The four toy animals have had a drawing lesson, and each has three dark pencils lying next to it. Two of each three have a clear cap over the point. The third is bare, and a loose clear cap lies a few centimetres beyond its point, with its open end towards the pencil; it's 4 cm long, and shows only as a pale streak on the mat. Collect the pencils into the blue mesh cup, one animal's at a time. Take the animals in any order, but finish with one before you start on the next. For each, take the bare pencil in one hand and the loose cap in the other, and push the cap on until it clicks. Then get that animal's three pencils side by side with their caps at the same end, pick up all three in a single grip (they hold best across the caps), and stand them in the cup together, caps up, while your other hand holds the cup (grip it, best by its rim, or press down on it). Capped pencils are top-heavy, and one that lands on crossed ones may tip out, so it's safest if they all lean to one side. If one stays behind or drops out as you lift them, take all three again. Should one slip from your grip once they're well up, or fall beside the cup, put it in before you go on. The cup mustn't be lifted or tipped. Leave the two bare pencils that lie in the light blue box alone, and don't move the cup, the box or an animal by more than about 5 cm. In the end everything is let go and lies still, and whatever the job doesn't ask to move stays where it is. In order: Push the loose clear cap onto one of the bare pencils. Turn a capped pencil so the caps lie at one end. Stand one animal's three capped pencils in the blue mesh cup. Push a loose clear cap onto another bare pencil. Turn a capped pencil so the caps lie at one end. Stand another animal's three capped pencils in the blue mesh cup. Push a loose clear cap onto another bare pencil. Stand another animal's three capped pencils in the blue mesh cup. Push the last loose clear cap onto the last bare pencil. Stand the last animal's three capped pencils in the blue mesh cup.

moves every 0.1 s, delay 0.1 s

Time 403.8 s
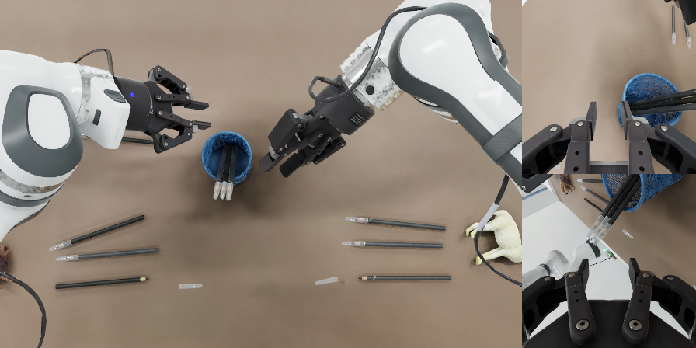C583 R504677274433548443562578493050e600614209 L478690299573568505512494401031e409597188

R523515478538477505500 L476495537491488538500
R523513479537476504500 L476498539491488539500
R523512479536474503500 L475501541493487538500
R523511480536472502500 L474501543495486538500
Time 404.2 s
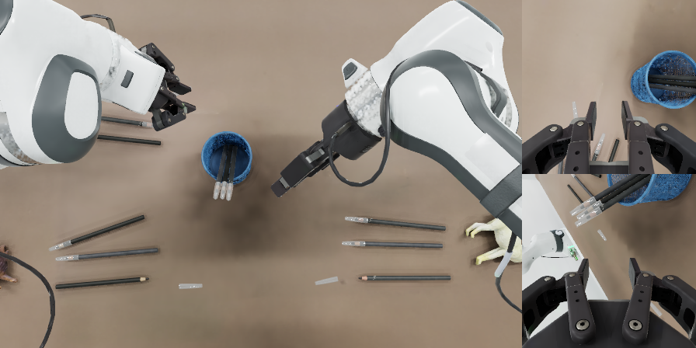C583 R509681268439562451552578535050e601603200 L471689305542591502524492403031e415599191

R522509482535471501500 L478508538497488533500
R522508483535470501500 L482512533498489529500
R521507484535469500500 L487525526500491520500
R522507484534469500500 L489533521501493513500
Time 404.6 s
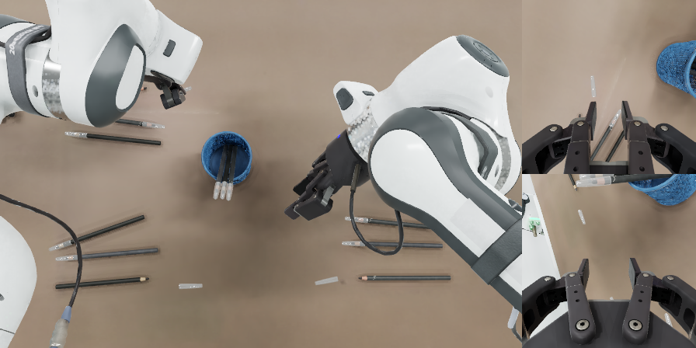C583 R513685262447575459533562571050e600595189 L465693313511599499534495406031e423610200

R522505484532467498500 L490539515502494509500
R522504485531466497500 L489540513502495507500
R520503487530465496500 L491533511503495506500
R519502488530465495500 L491527508503496506500
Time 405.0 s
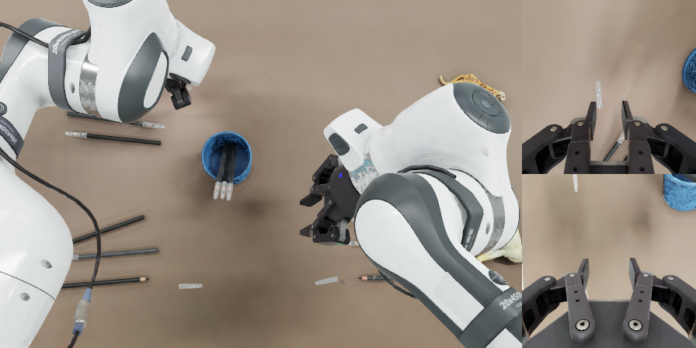C583 R518689256457585470506536593050e599588178 L464708316505600497536495407031e426618205

R517501490529465495500 L492517506503496505500
R515499493528466495500 L492509505503496505500
R512499495521476495500 L493500504503496505500
R509500497513485496500 L493494504503496504500
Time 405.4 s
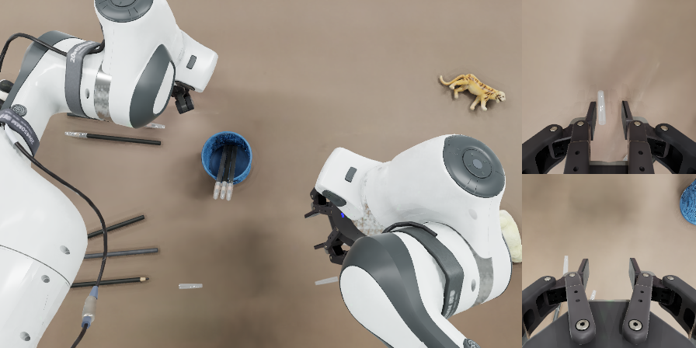C583 R523694251467593482471508595050e596584166 L464719317504600497536496407031e427622207

R505497501508492497500 L494491504503496504500
R501493505505494498500 L494490504503496504500
R497490507504495499500 L494490503502496504500
R496488508504496499500 L494490503502496505500
